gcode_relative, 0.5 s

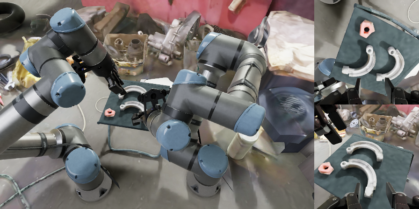R 142 1 329, 73 21 -65, 27 -96 0, 47. L 217 94 378, 9 -36 -93, 97 24 0, 45. Camera -341 -3 971, 63 -4 -78, -4 -100 2

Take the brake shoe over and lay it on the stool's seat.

M2
